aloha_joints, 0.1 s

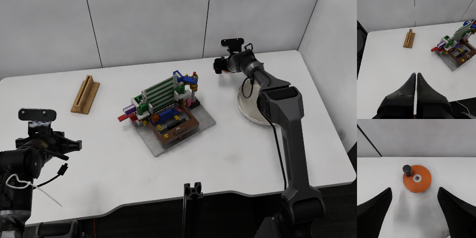R joints 10 140 -111 -11 26 14, 615 -246 51, 63 1 -78, 1 -100 0, 77. L joints -2 37 -48 -5 58 7, 198 284 295, 71 -10 -70, -14 -99 0, 0. Camera -291 43 1039, 57 -6 -82, -10 -99 0
[-0.033, 0.652, -0.834, -0.091, 1.014, 0.123, 0.00, 0.170, 2.440, -1.945, -0.190, 0.452, 0.249, 0.77]

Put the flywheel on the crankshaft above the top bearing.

[-0.033, 0.652, -0.834, -0.091, 1.014, 0.123, 0.00, 0.161, 2.453, -1.956, -0.199, 0.424, 0.259, 0.79]
